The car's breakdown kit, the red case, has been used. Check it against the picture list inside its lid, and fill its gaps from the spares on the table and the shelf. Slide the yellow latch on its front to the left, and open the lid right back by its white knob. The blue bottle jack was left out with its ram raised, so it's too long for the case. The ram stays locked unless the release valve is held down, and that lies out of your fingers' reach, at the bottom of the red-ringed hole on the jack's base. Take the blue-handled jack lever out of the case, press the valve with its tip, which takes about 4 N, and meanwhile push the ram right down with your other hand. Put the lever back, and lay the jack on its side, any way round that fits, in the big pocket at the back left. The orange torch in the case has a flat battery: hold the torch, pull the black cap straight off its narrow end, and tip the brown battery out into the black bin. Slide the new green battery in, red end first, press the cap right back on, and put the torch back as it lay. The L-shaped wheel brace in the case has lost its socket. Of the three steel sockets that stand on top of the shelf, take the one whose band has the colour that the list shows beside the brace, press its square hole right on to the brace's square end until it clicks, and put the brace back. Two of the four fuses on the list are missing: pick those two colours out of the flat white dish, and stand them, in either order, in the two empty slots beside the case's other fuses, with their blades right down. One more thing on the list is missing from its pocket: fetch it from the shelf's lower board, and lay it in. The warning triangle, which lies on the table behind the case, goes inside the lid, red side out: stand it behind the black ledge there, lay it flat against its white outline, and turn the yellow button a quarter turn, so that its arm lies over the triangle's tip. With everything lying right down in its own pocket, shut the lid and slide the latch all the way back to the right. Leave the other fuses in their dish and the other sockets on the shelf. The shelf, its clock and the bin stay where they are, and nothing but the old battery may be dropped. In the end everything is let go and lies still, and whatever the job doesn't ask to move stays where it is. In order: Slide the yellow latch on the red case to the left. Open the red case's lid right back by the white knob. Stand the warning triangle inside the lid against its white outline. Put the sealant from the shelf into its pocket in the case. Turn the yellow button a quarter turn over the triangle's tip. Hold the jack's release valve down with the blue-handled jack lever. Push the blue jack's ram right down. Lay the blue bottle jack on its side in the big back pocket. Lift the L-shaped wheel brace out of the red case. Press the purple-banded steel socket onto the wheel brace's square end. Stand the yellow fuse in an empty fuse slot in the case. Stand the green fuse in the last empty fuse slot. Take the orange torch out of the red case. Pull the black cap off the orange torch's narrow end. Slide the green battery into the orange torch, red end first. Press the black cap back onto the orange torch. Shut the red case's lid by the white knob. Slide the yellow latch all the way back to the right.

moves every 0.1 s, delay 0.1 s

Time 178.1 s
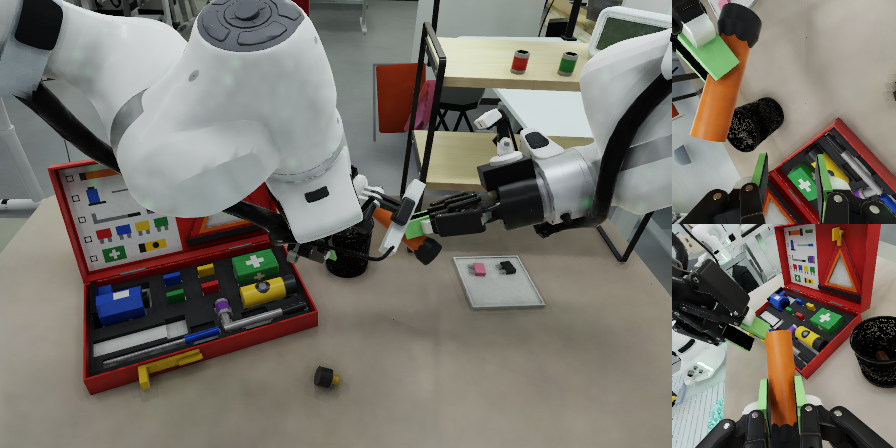C538 R528595374407536499514538591026e611503279 L505599367520590539465543417040e408504270

L498523483488493494500
L498523483489493494500
L498523483489493493500
L498523483488493493500
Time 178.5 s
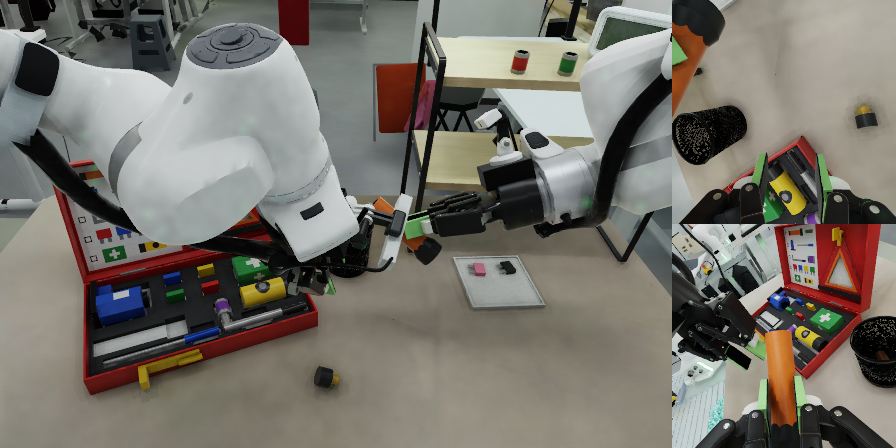C538 R528595374407536499514538591026e611503279 L504607361523593527477532408040e408504271

L498523483488493494500
L499523484488493494500
L499523483489492493500
L498521485490493494500
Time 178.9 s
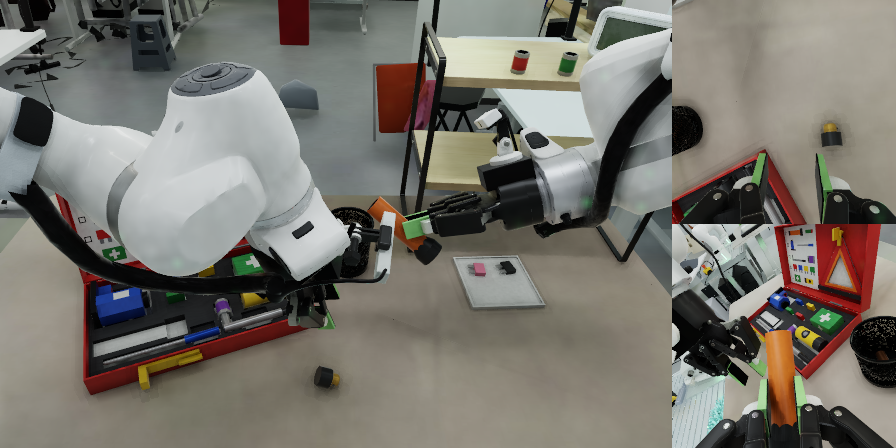C538 R528595374407536499514538591026e611503279 L504618353530595512492515401040e409504273

L498517487492495495500
L500513490493496496500
L500508496496498497500
L499507496498499498500
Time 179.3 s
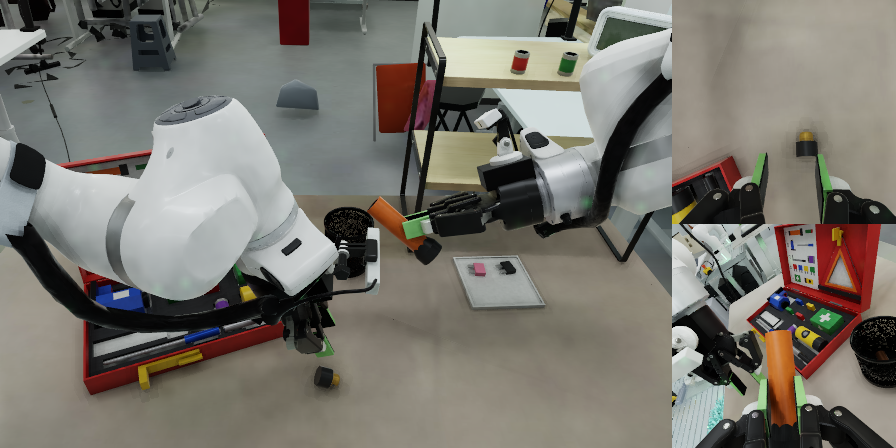C538 R528595374407536499514538591026e611503279 L503624348535594505498506400040e410504275

L500506496498498498500
L499507495498498499500
L499506496498499499500
L499506496
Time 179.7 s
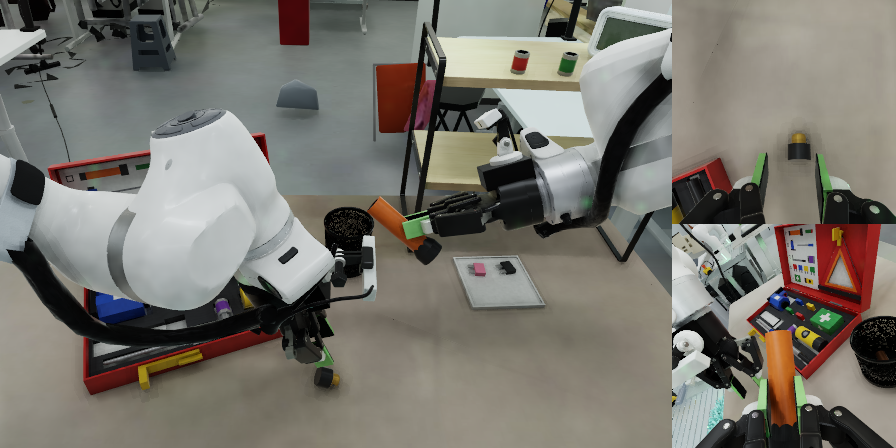C538 R528595374407536499514538591026e611503279 L503626347536593503501503400040e411504276

L499506496498499498500
L499506496
L499504498
L499502500
